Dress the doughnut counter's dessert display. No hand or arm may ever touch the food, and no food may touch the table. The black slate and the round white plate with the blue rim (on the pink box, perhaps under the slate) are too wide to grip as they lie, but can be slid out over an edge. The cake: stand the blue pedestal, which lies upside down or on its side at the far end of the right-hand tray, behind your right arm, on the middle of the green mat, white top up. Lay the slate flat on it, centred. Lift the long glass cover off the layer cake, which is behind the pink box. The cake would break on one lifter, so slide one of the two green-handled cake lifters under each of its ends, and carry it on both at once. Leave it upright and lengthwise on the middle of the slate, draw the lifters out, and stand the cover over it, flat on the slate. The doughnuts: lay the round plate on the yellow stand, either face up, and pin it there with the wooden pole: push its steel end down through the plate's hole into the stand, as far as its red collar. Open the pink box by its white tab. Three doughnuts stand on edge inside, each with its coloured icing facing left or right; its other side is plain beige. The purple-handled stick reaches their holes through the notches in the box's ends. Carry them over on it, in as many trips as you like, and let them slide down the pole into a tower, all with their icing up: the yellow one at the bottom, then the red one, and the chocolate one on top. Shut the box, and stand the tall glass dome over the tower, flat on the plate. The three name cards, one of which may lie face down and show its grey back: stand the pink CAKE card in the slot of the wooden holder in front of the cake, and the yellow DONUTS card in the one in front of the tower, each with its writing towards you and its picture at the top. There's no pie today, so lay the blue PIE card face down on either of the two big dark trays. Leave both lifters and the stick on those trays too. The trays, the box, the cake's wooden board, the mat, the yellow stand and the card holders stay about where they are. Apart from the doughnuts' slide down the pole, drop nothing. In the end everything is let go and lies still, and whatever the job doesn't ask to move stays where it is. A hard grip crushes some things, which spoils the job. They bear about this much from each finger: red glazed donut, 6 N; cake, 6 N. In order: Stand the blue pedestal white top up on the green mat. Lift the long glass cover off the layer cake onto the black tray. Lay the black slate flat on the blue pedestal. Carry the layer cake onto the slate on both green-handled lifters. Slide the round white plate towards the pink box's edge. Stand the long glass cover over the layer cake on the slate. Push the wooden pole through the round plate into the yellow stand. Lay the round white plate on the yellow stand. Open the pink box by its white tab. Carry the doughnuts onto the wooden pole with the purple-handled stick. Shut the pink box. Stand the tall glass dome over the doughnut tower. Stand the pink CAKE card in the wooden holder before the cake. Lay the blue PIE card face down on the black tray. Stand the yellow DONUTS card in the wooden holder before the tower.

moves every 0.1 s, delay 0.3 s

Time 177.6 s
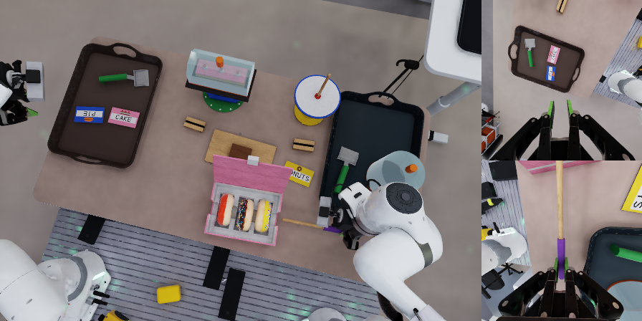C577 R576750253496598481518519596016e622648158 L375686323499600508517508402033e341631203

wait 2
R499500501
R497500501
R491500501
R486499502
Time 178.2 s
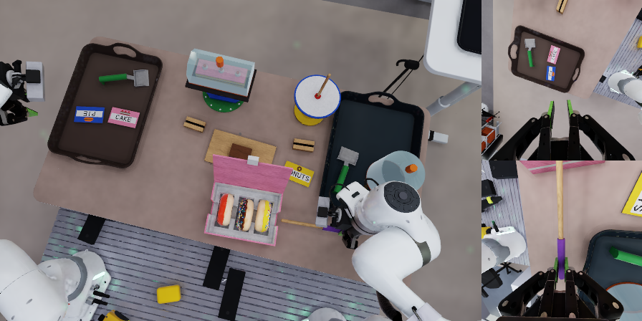C577 R575751253496598481515519597016e622647160 L375686323499600508517508402033e341631203

R481499503
R480499504
R479499504
R479499504
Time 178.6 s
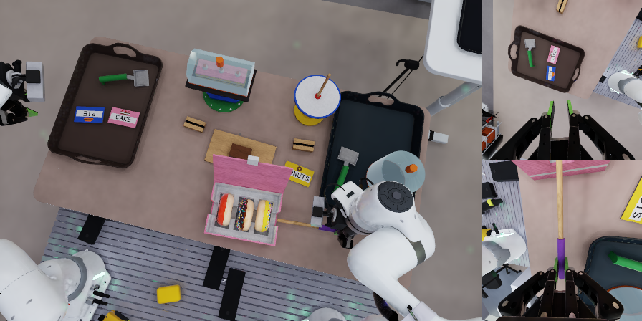C577 R571751254496598481515519597016e622647162 L375686323499600508517508402033e341631203

R479499504
R478499504
R480500504
R483499504
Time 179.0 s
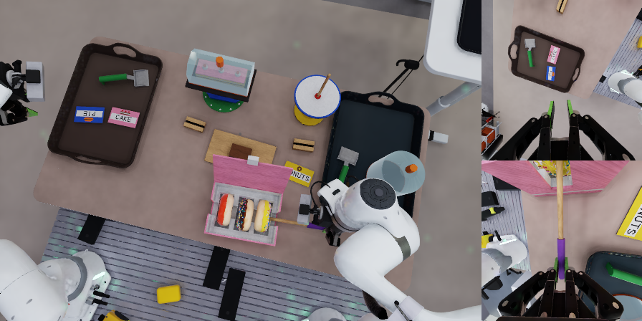C577 R563751255496598481515519597016e620644167 L375686323499600508517508402033e341631203

R489499502
R493499501
R497498500
R499496500
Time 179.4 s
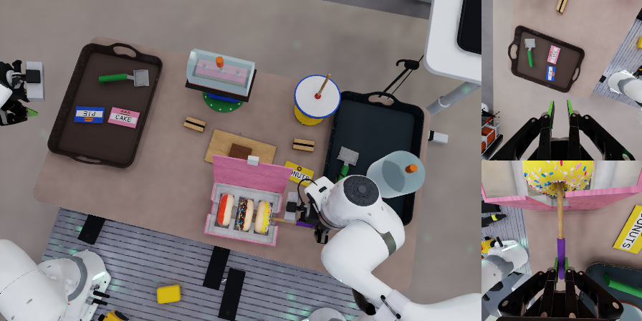C577 R555751257497598481515519597016e618642173 L375686323499600508517508402033e341631203

R500488500
R502481499
R502471499
R501467498499501501490
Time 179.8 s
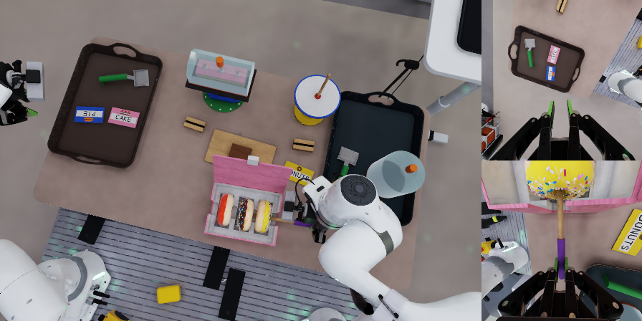C577 R554750257497598481515519597016e617642173 L375686323499600508517508402033e341631203

R499461498500501502490
R499458499500500503490
R500460498500500504490
R501464498500500504490
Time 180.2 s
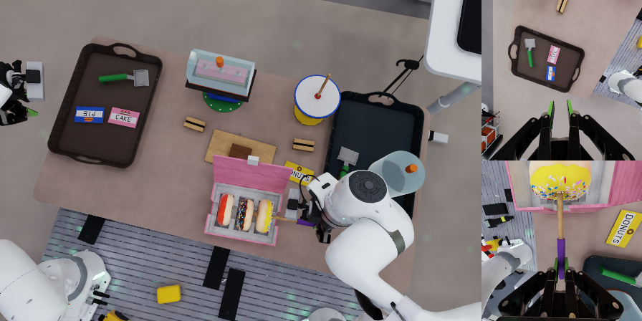C577 R554738257496598481515519597016e620644169 L375686323499600508517508402033e341631203

R500475498
R500483498500500502490
R499492499
R500496499
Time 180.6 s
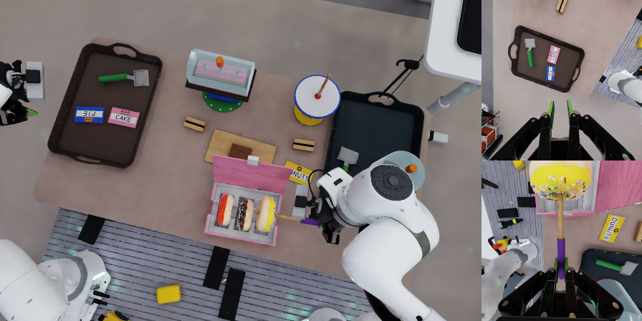C577 R554724257491598482515519597016e623646166 L375686323499600508517508402033e341631203

R500499498
R500499498
R500499498
R500499499
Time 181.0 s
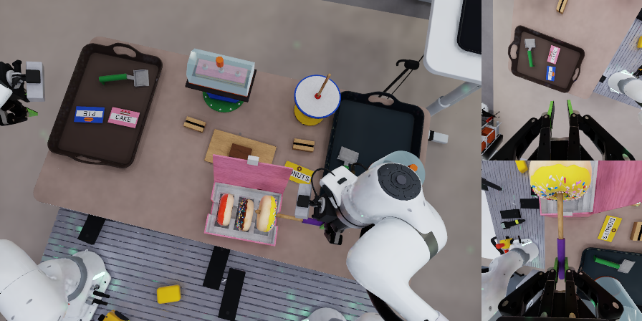C577 R554720257490598482515519597016e623647165 L375686323499600508517508402033e341631203

R500499499
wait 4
R501494502501500500490
R502489503502501500490
R505477507503502499490
R506469509504503499490
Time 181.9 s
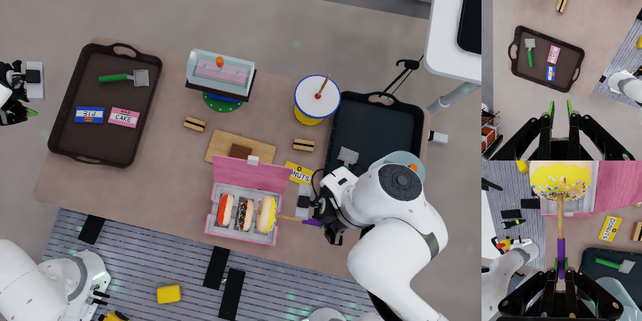C577 R554720257489598482514519597016e623647165 L375686323499600508517508402033e341631203

R508459513506504498490
R509455514506504498490
R511454515507504498490
R511455517507505498490
